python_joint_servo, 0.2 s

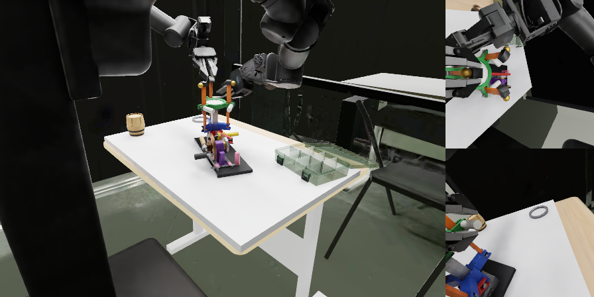R joints 123 -163 -98 -56 -155 53 -25, 377 100 171, -24 79 -56, -25 -61 -75, 26. L joints 104 121 70 -94 43 -18 -56, 337 121 244, -32 -77 -55, -93 38 1, 18. Camera -279 -695 402, 59 71 -40, 77 -64 0
right.servo_j([2.148, -2.837, -1.706, -0.983, -2.706, 0.925, -0.437])
right.gripper.move(0.026)
left.servo_j([1.810, 2.113, 1.230, -1.647, 0.749, -0.312, -0.985])
left.gripper.move(0.018)

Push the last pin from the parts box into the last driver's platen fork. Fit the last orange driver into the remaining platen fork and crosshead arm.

right.servo_j([2.130, -2.769, -1.717, -1.039, -2.741, 0.937, -0.473])
right.gripper.move(0.027)
left.servo_j([1.805, 2.110, 1.229, -1.653, 0.747, -0.301, -0.986])
left.gripper.move(0.029)
